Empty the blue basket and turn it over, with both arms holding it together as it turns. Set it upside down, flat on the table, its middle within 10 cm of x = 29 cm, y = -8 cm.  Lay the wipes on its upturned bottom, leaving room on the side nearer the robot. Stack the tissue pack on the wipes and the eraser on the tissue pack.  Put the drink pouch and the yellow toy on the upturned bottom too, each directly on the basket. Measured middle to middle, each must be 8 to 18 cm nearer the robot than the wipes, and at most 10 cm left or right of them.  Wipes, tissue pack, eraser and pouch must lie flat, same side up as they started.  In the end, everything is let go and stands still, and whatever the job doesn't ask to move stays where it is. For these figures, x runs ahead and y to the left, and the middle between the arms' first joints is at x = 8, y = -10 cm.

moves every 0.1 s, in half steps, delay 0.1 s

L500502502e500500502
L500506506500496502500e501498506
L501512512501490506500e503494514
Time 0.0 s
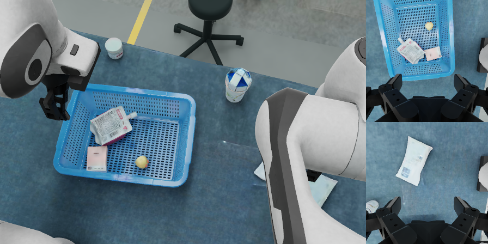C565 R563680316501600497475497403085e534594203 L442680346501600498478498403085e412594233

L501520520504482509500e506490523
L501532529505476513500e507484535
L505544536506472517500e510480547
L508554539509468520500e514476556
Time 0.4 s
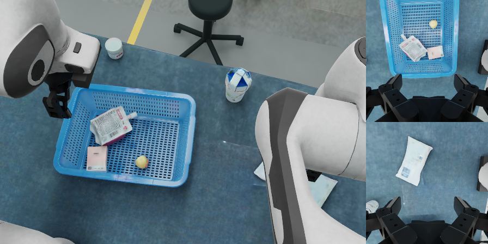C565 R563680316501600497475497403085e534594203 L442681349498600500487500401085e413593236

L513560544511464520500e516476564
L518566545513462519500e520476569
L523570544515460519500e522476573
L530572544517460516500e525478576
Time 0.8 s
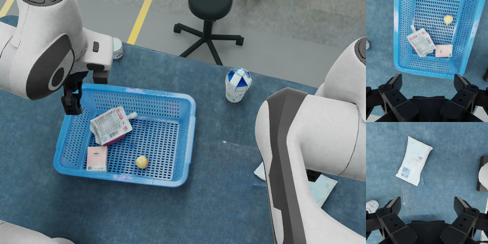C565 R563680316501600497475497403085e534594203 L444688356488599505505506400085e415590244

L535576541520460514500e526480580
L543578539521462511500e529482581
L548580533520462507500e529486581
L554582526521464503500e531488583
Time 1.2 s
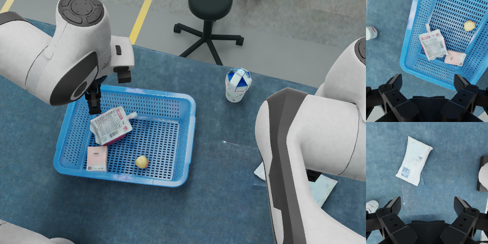C565 R563680316501600497475497403085e534594203 L450699362480597514526519405085e419587255

L559582520521466501500e533492580
L561582513518468498500e534494578
L562582507517472494500e534496576
L562578501515474492500e533500572
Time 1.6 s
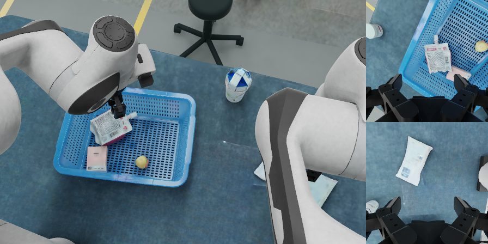C565 R563680316501600497475497403085e534594203 L458708364479596520539526412085e422586263

L559574495512476491500e531502566
L555568490510478491500e529504559
L550562487508482490500e527504551
L542554487506484490500e523504544
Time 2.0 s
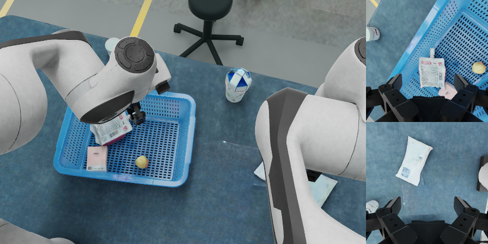C565 R563680316501600497475497403085e534594203 L466716363481595523549529418085e426587271

L534544487504488493500e518504537
L522534490505492495500e513504526
L513524493503494497500e509502518
L507516496
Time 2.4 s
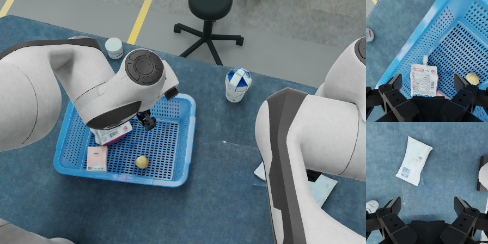C565 R563680316501600497475497403085e534594203 L470720362482595524554530421085e428587274

L503512495
L503512497
L503512497
L503512497
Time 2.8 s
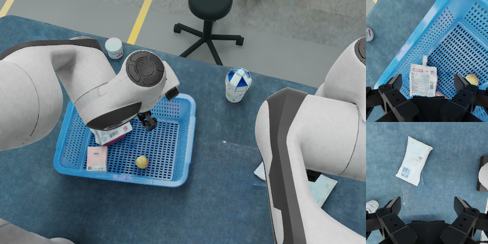C565 R563680316501600497475497403085e534594203 L470721362482595524554530422085e428587275

L505512497
L505512497
L503512495
L503510495
L503508495
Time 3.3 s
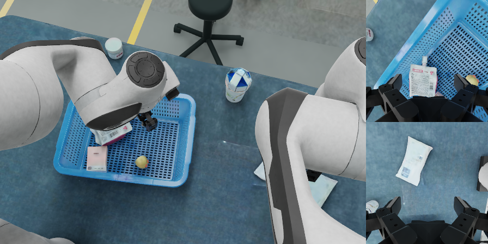C565 R563680316501600497475497403085e534594203 L470721362483595524555530422085e428587275

L503508495
L503508495
L503508495
L503508495
L503508495
L501506498
L501504498
hold
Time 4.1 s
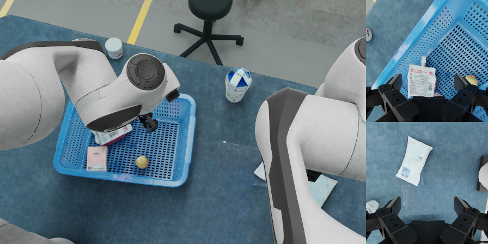C565 R563680316501600497475497403085e534594203 L470722361483595524555530422085e428587276

hold
hold
hold
L494526508500502500479
L489552515500502500479
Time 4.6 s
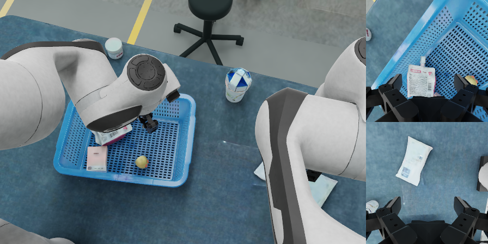C565 R563680316501600497475497403085e534594203 L470722361483595525554530422082e429587277

L483580521498500500463
L476598529498500499472
L479594530496498499481
L481594538498498499490
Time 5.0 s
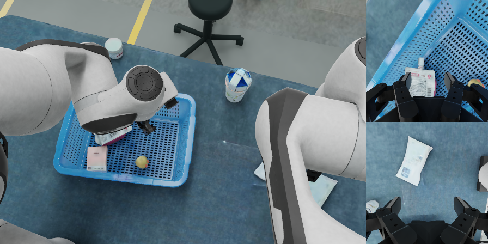C565 R563680316501600497475497403085e534594203 L468734362483595525553530421047e431590286

L484594543
L489570540
L492556535
L494542534
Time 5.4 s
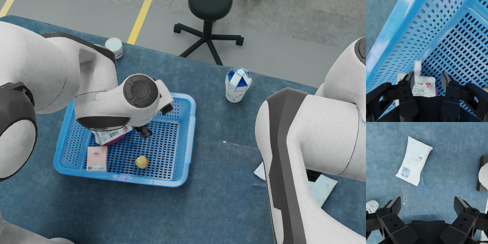C565 R563680316501600497475497403085e534594203 L466745364483596524554529421045e434594298

L496528532
L495520530
L494512526
L496506524
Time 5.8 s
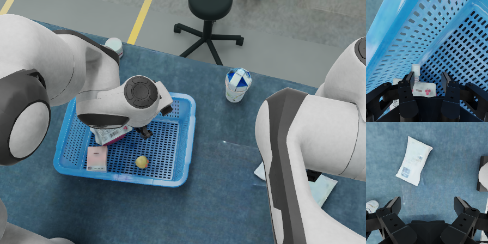C565 R563680316501600497475497403085e534594203 L466749366484596524554529421045e436596303

L495504522
L495502520
L495502520
L495502520
L495502520500504502485
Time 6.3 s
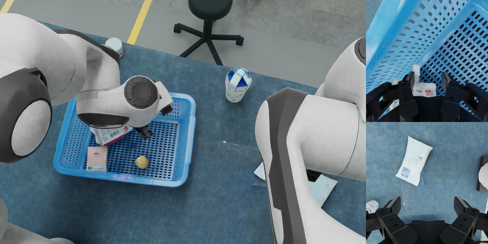C565 R563680316501600497475497403085e534594203 L466749366484596524554529421045e436597304

L495504522500510502485
L497506521500520500460
L501510518500528500467
R475510506500490500500 L502510516498524500470
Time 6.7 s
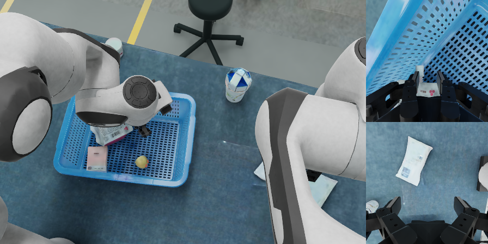C565 R563680316501600497475497403085e534594203 L466749367485595526549530418024e436597304

R450522513500480502500 L500510515498516500476
R424534519500468502495 L499508511499510502484
R408544521499462504495 L496506509499508502493
R412548520499466504500 L495504512499506502500
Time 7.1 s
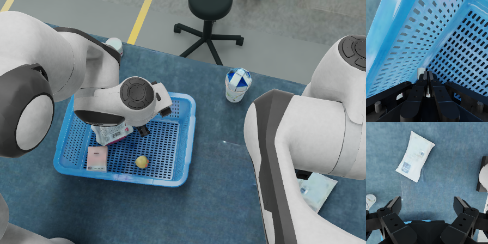C565 R555682318501600497486497401080e536593204 L466750368487596527546530416001e436597305

R414550520499464504500 L495478512
R415550522500464506500 L495456512
R419548521500466506500 L495440512
R418548519500466506494 L487414514
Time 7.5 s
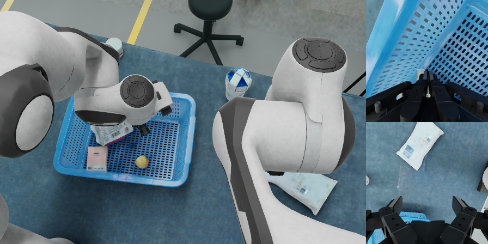C565 R543687321500600497503497400080e538592207 L468748369488596526545528415001e435596303

R418548519500464506494 L474396511
R416548519500464506500 L461386510501502506499
R414548520499464504500 L445390518497498505499
R414548520497464505500 L432400523493496504499
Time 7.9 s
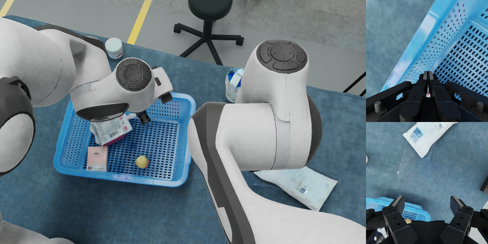C565 R531692324500600497520497402074e540590213 L467735373490596526546528416001e432592295

R414548520497464505500 L425412529488494501499
R413546522498464507495 L421430537485492500499
R414544526498464507495 L418444543485492498499
R412542528498464507500 L420454551485492498499
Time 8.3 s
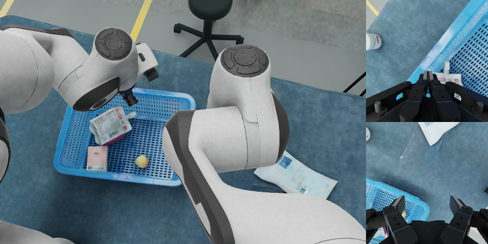C565 R519698326499600497536497407069e540588219 L457725380490597522552524418001e428589288

R436532522497474505500 L441468536487496499499
R434534523497474505500 L444472539485496498499
R430534524497472505500 L446472540484496496499
R420538524498468507500 L439470551482494494499
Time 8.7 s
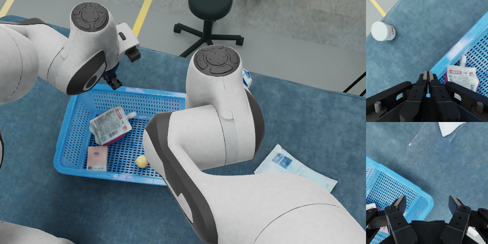C565 R510702328499600496549497413069e540587227 L449720387491598517557519420001e426589288

R435532521497476505500 L451478541484498496499
R431534522497474505494 L450480546484498494499
R427536522497472505494 L450480548483496492499
R418540525498468507495 L444476555482494492499
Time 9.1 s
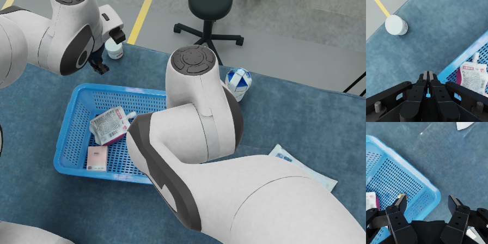C565 R501706331498600496559498420063e538587234 L440717394493599513561514422001e425590290

R435534521497476505500 L455480542484496494499
R433538519497474505500 L454488547483496492499
R429538522497470505500 L453498549481494488499
R421540524497466505500 L446504557478492487499
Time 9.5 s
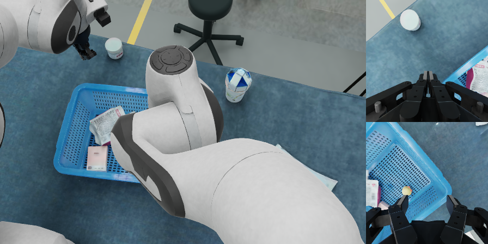C565 R492710333498600495569498428062e536587242 L432714401495600508565509425001e424592296

R420544524497466505495 L453532551483496488499
R422548526497466505495 L466560544487500491499
R428550524497466503500 L481582530490504492499
R440556523499472502500 L497592519492506494499
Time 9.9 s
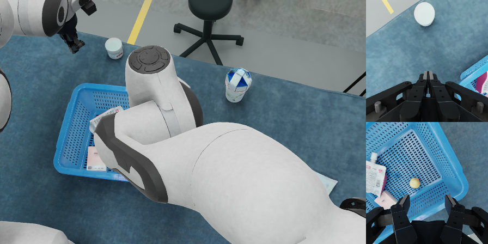C565 R481714335496600494580500440057e533588251 L424720407497600502569503427001e423596305

R450556523498480500500 L504586516496506493499
R461554518500484500500 L507574513499506494499
R469548516500488500500 L507558511499504494499
R474540513500490500500 L507542511499504494499
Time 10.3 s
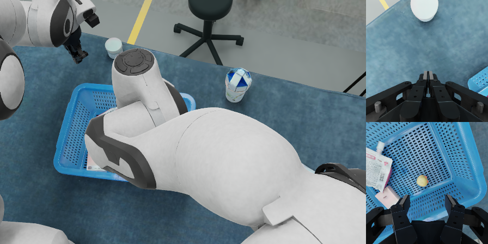C565 R476721336496600493584500446057e530590258 L424734408497600500568502427001e423601313

R480536511500492500500 L507530511500504494499
R486534510500494500500 L507522511500504494499
R490534509 L507518511500504494499
R491532506 L506516509500504494499
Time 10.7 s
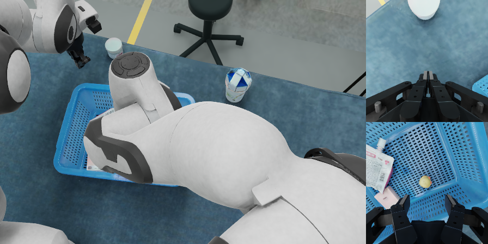C565 R474724337496600493585500447057e529592262 L424739408497600500568502427001e423603316

R493532506 L506516509500504494499
R493530506 L506516509500504494499
R493530506 L506516509500504494499
R495524505 L506512509500504494499
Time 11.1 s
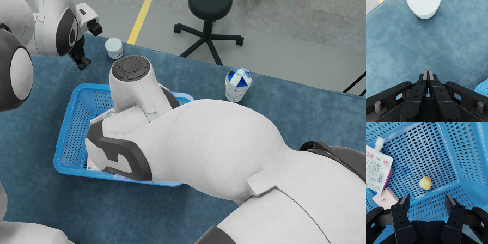C565 R474727337496600492585500447057e528592264 L424741408497600500569502427001e424604318

R495520505 L506506509500504494499
R495514505 L506500509500504494499
R495512505 L506496509500504494499
R495510505 L506496509500504494499
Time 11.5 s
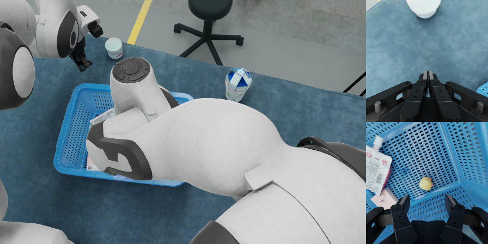C565 R474728337496600492585500447057e528593265 L424743408498600500569502427001e424605319

R495510505 L505496505499504496499
R495510505 L502498501
R495510505
R495510505
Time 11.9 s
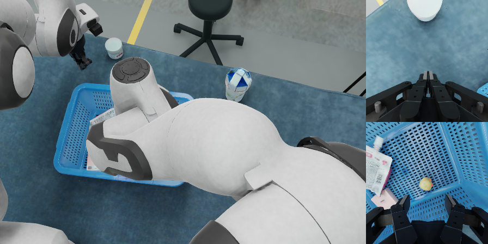C565 R474729337496600493585500448057e528593266 L424742409499600501568501427001e424605319

R497508503
R499506502
hold
hold
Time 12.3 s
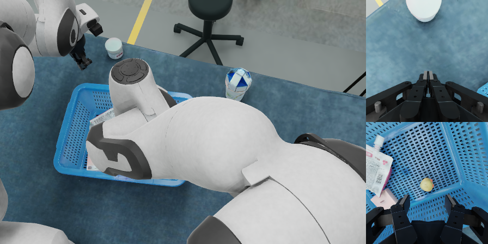C565 R473730338496600493586500449057e528593267 L424742409499600501567501426001e423605319

hold
hold
R500526500
R500550500
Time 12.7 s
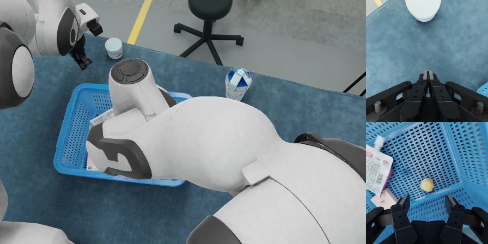C565 R473730338496600493586500449057e527594268 L425742409500600500567500426001e423605319

R500578498
R500598494
R502590493
R500582492
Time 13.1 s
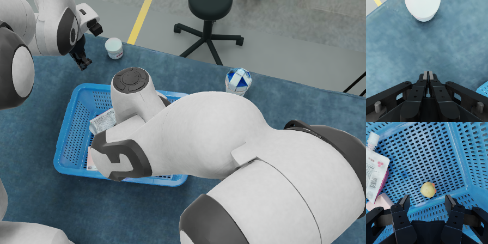C565 R473741338496600493586500449057e525598274 L425742409500600500567500426001e423605319

R500572494
R500556498
R498542500
R499528502
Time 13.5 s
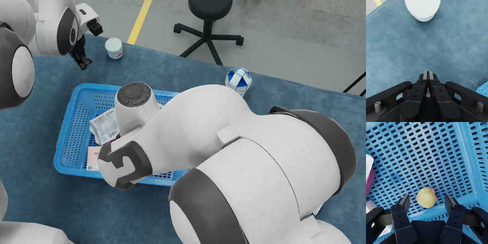C565 R473751336496600492586500450057e523602281 L425742409500600500567500426001e423605319

R499518504
R499508504
R499502504
R499500504
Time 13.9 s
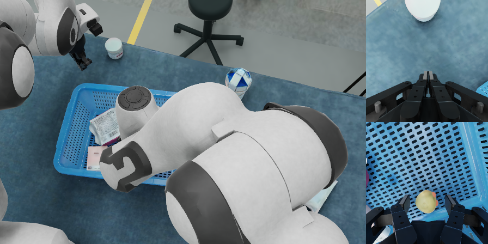C565 R472754336496600492586500449057e522604283 L425742409500600500567500426001e423605319

R501498504
hold
hold
R502500501502502500460
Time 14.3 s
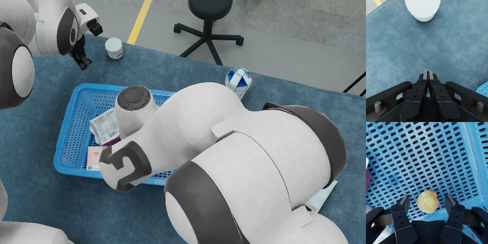C565 R472754336496600493586500449057e522604283 L425742409500600500567500426001e423605319

R502500501502502500460
R502500500500500500460
R502500500500500500460
R502500500500500500465
